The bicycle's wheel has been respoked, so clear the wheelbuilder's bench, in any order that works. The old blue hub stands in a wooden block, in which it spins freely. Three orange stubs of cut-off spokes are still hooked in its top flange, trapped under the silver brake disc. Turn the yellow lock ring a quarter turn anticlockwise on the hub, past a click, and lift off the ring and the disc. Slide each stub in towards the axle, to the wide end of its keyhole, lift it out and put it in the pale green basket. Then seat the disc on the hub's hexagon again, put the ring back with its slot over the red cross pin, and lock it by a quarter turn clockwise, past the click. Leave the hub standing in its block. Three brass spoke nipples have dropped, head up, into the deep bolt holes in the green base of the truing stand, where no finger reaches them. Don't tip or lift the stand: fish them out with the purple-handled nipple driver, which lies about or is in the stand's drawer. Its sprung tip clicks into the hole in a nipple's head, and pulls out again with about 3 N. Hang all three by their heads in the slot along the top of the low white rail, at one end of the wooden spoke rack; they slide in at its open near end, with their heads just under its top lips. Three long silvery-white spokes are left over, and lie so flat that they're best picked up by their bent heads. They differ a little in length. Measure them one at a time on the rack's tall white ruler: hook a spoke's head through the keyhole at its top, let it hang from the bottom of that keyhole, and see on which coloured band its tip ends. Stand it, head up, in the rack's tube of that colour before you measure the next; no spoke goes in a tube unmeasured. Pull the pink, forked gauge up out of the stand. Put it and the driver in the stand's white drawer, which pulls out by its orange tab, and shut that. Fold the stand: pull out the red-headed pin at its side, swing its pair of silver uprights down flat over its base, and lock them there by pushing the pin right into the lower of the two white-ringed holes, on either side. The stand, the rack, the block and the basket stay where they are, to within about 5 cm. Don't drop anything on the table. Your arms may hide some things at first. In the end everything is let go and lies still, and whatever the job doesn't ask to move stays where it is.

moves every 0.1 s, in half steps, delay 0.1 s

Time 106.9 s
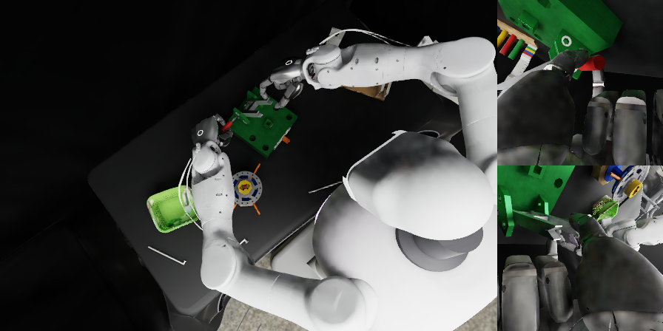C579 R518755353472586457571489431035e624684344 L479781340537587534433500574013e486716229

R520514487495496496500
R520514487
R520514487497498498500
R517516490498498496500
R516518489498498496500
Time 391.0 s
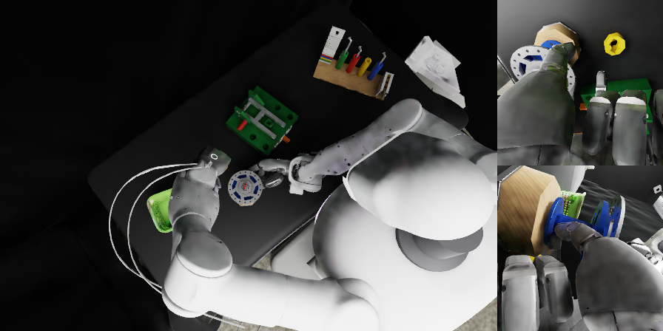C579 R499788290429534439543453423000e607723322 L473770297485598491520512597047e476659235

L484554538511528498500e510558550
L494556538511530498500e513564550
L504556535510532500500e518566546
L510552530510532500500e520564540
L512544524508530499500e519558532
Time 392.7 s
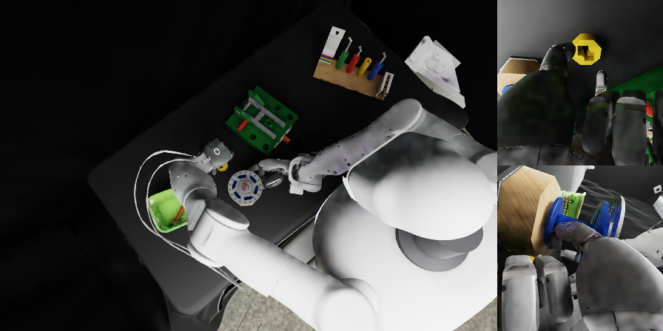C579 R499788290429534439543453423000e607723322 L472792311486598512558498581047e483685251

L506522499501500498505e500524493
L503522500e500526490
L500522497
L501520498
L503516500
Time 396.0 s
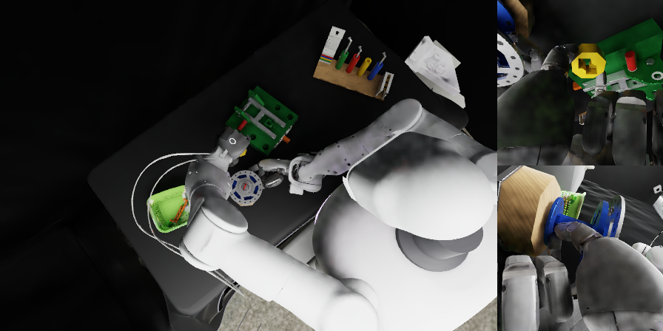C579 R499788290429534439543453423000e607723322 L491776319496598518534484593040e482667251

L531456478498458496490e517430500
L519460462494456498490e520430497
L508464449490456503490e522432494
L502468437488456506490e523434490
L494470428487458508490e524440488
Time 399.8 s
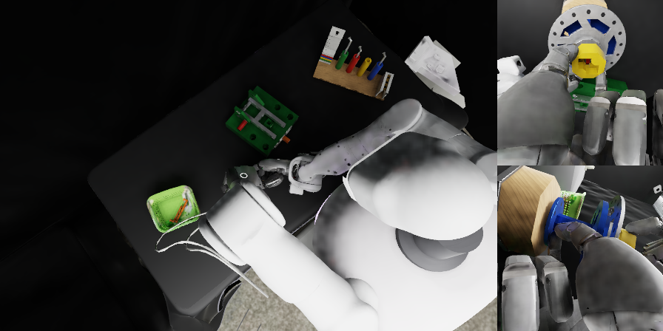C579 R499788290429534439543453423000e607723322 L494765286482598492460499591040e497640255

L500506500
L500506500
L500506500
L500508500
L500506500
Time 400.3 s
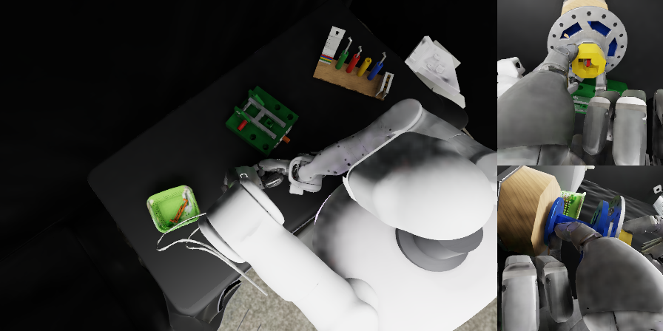C579 R499788290429534439543453423000e607723322 L494767286482598493460499591040e496641256

hold
hold
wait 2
L500500500502506501490
L500500500500512503490
L500500500499524502490
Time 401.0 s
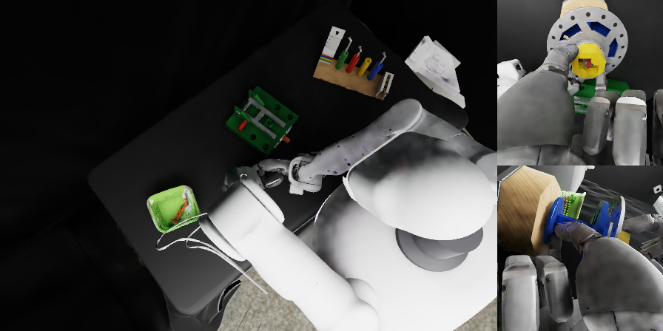C579 R499788290429534439543453423000e607723322 L494768286481598494463499593040e496642257

L499502502500534500490e487500488
L499502502500534500490e478502479
L498500499499534502490
L500500497499536502490
L500502500499536502490e478504476
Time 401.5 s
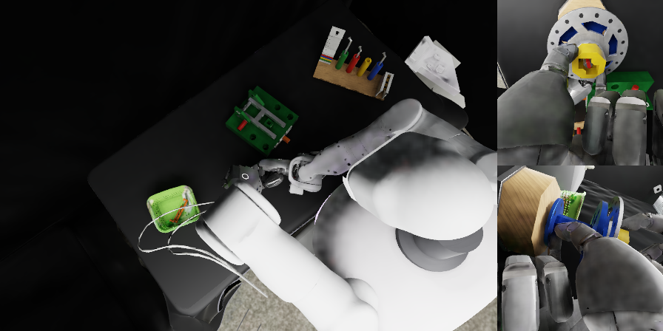C579 R499788290428534439543453423000e607723322 L494768287479598500494499600040e495642255

L500502500500534500490e470506467
L498500499500534500490
L500500500499536502490
L500502500499534502490e478506476
L500502500500534500490e470510467
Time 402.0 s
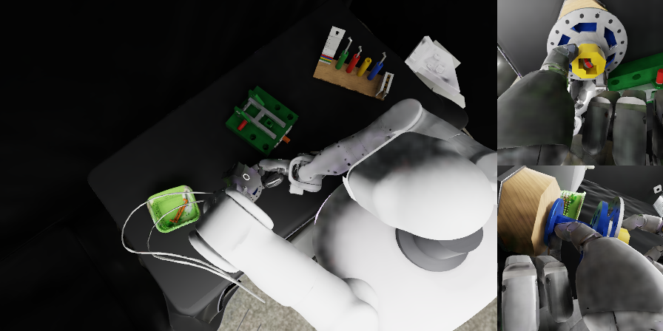C579 R499788290428534439543453423000e607723322 L494768287479597507528499596040e492643252

L498500499500534500490
L500500500500536500490
L500502500500536500490e480512480
L500502500502534501490e474514471
L500500500502534501490
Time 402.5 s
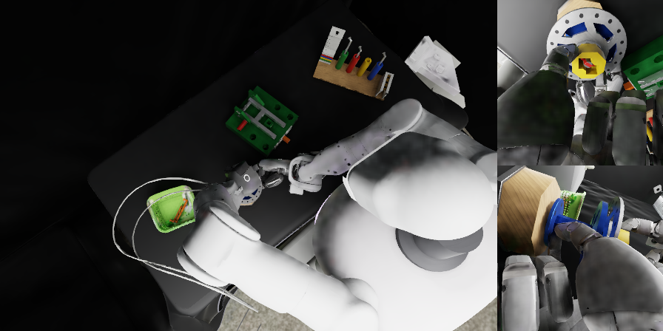C579 R499788290428534439543453423000e607723322 L494768288483597516561498579040e486646246

L500502500499534502490
L500502500499534502490e483516482
L500500500500536500490e476520472
L500500500503534500490
L500502500502534501490
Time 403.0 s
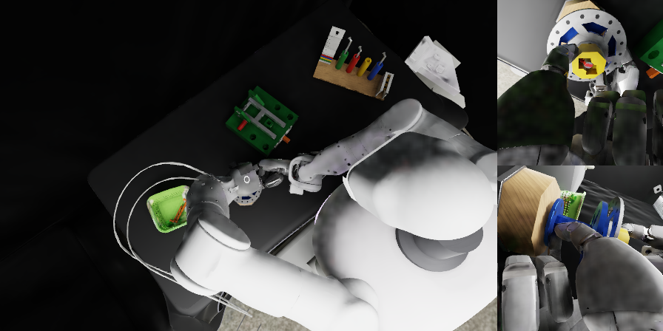C579 R499788290428534439543453423000e607723322 L494767288488597521583499556040e483649243

L500502500500536500490
L500502500500536500490e482524481
L500502500500534500490e476526475
L500502500502528501490
L501502498502526501490
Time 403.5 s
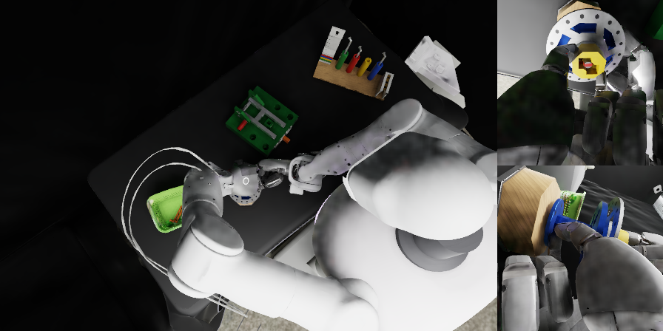C579 R499788290429534439543453423000e607723322 L494767288495597525597498526040e480654241

L501500498500514500490
L501502496
hold
hold
L501500498498502499522
L501500498498502499522
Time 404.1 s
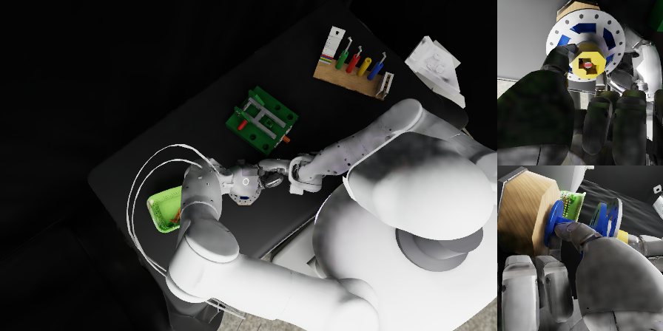C579 R499788290429534439544453423000e607723322 L494767288497597525599499517040e478656239

L501502498500500500520
hold
Le504496505
Le505496506
hold
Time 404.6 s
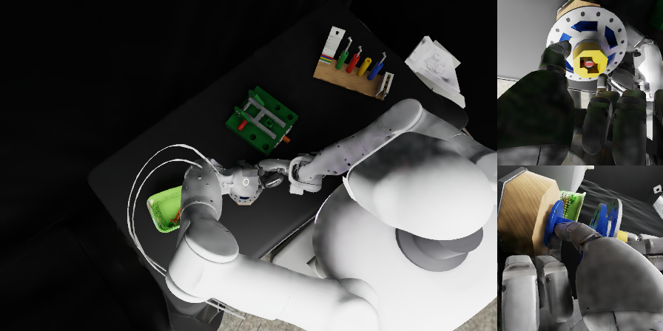C579 R499788290429534439544453423000e607722322 L494768288497597525599498517057e478656239

R500496503 L500490500
R502490504 L498480499
R505490506 L498474499500500500509
R506494509 L500472500500500500509
R506496509 L499472502
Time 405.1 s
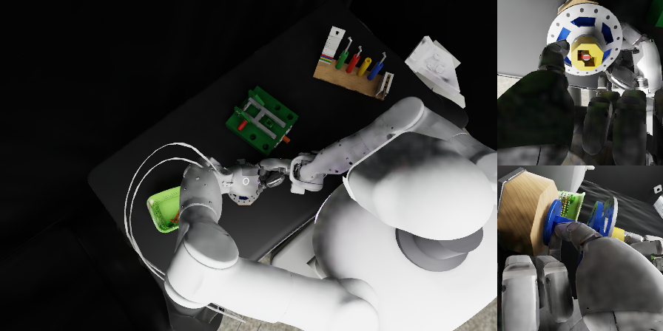C579 R500787290429534439543453423000e608722323 L494763288497597525599498517063e478654237

R506496509 L499472502
R506496509 L500472500
R505496506 L500474500500500500508
R504494505 L499474502500500500508
R502494507 L499472502
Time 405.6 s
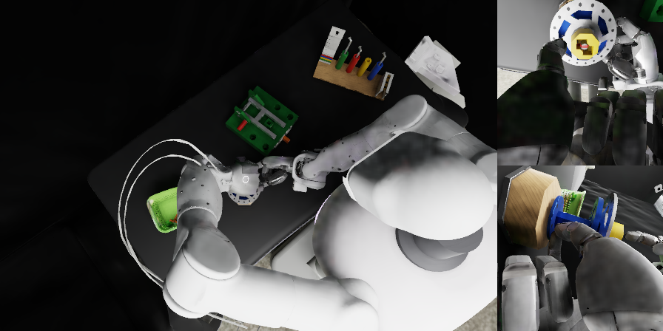C579 R502787292429535439543453423000e610721324 L494756288497597525599498517070e479649234

R504496508 L500472500
R505496506 L500472500
R505496506 L499474502
R504494508 L497474500500498500506
R506494509 L498474499500498500506
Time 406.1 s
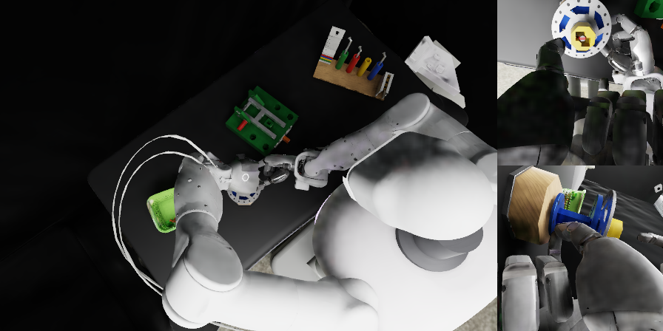C579 R504787293429535439543453423000e612721325 L494749288498597525599498517073e480644232

R506496509 L500472500
R507496508 L500472500
R504494505 L499482502
R510492510 L499494502
R516490515
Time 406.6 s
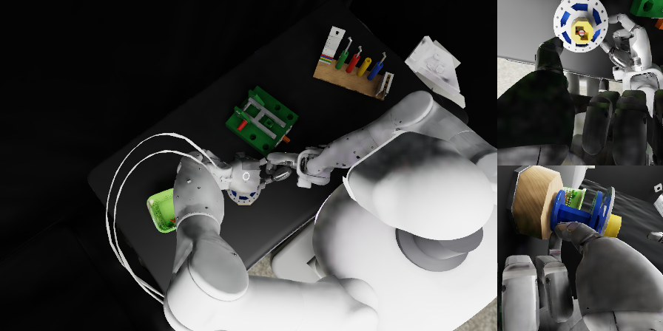C579 R506786295429534439543452423000e614720327 L494743288496597526598499518077e482639230

R510492513
R510488510500500503514
R517482510500500503505
R520482513
R519482512
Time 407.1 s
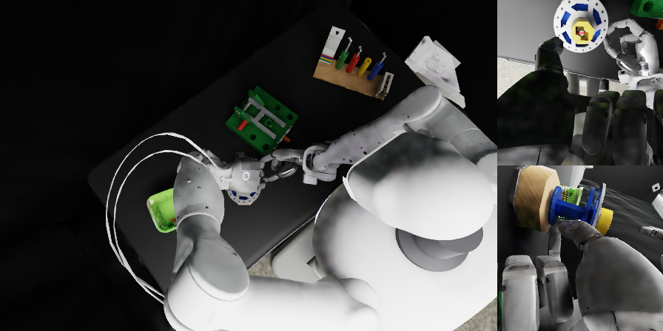C579 R511783298429534439543452423001e619717330 L494743288496597526598499518077e482639230

R514484511502500501505
R513482510502500501522
R514478508502500501521
R514476508502500501509
R514474508
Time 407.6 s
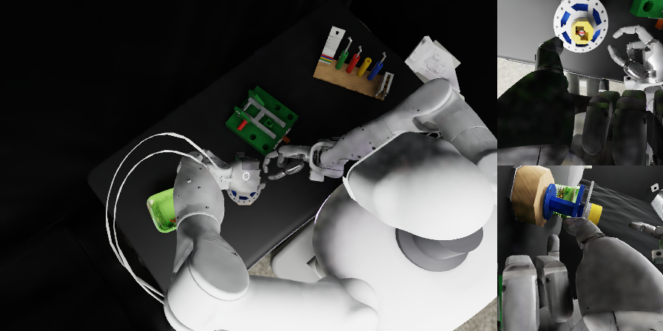C579 R515779299429534438543452424018e623714332 L494743288496597526598499518077e483639230

R513476510
R511478508502502501529
R511480506502502501529
R509480504502500501514
R508482506
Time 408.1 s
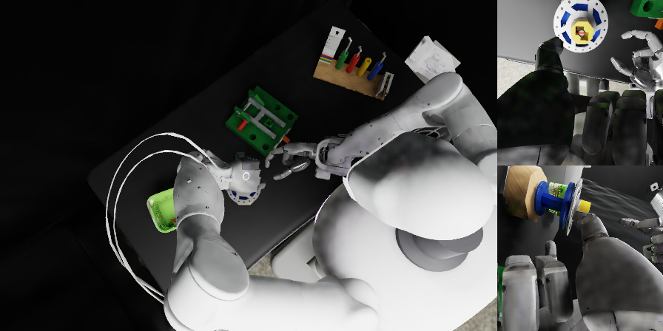C579 R519774300429534439543452423046e628710335 L494743288496597526598499518077e483639230

R505482506
R506484505
R506486505
R505486504
R500490503
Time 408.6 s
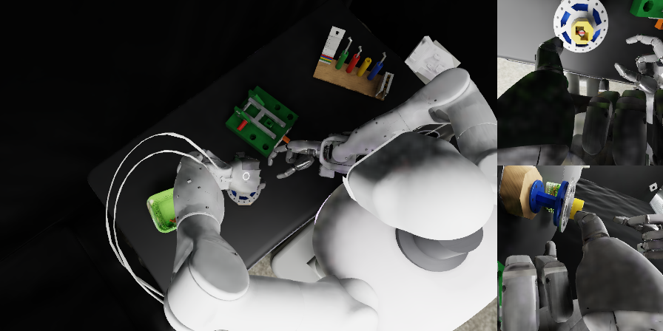C579 R521770301429534439543452423047e631708336 L494743288496597526598499518077e483639230

R500492503502500501521e510504497
R503490502500500503521e512502497
R505490504500500503510
R503490502
R502490501
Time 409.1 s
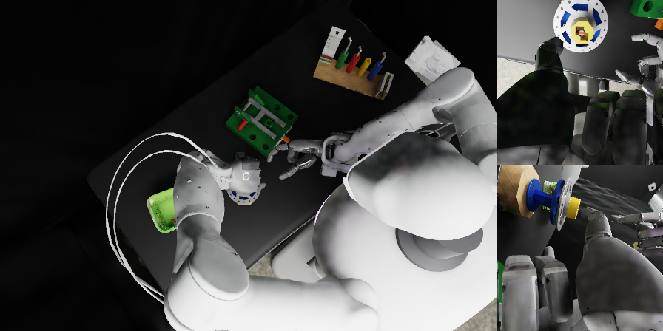C579 R522769301429534439543453423067e632707336 L494743288496597526598499518077e483639230

R500490503
R500492503
R500492503
R502490504
R502490504
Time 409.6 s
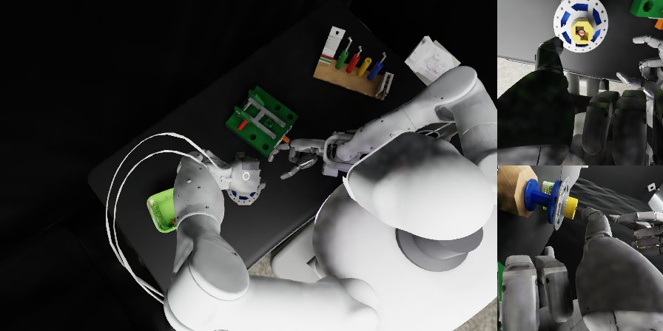C579 R523767301429534439543453423067e634707337 L494743288496597526598499518077e483639230

R500492503
R500492503
R503492502
R503492502
R500492503
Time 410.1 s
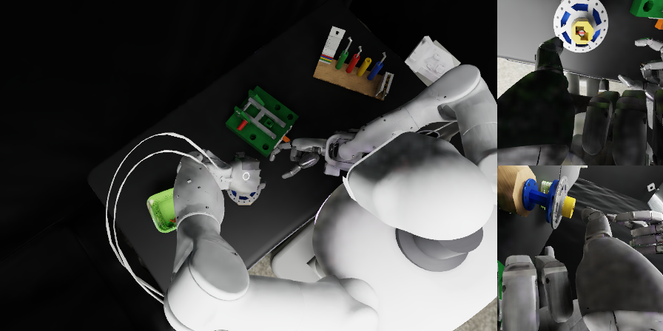C579 R524766302429534439543453423067e635706337 L494743288496597526598499518077e483639230

R498494503
R498496503
R499496502
R497496500
R497496500
R499496502
hold
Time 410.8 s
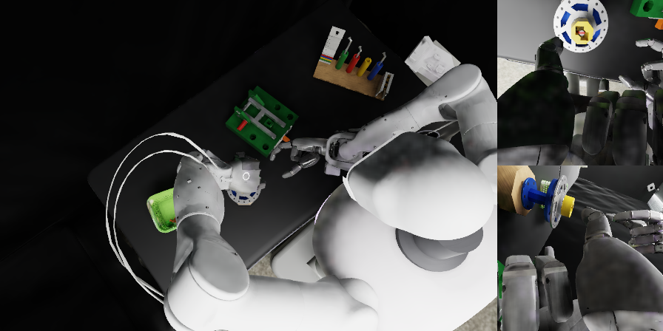C579 R524765302428534439543453423067e635705337 L494743288496597526598499518077e483639230

hold
hold
hold
hold
hold
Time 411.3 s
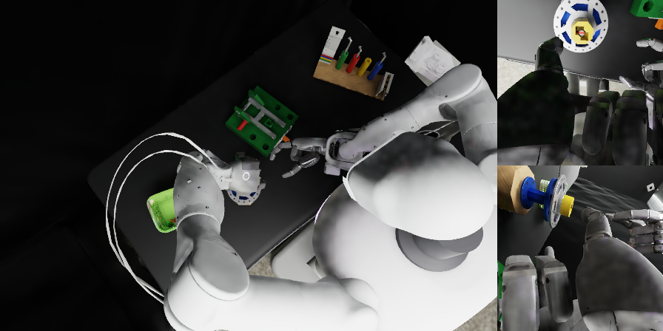C579 R524765302428534439544453423067e635705337 L494743288496597526598499518077e483639230

hold
hold
hold
hold
hold
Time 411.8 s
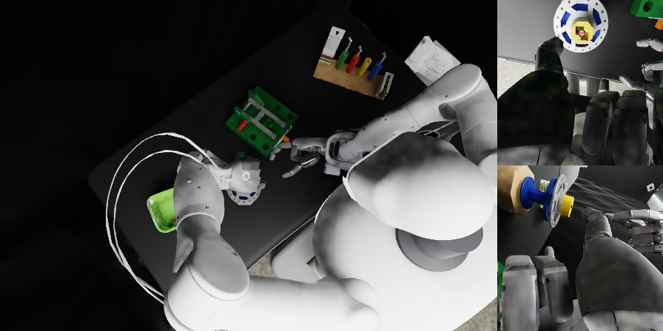C579 R524765302428534439544453423067e635705337 L494743288496597526598499518077e483639230

hold
hold
hold
hold
hold
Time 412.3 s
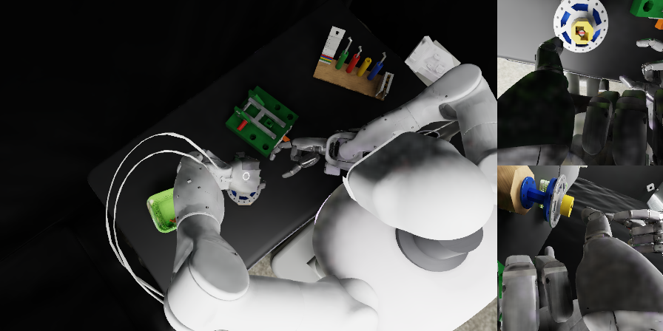C579 R524765302428534439544453423067e635705337 L494743288496597526598499518077e483639230

done
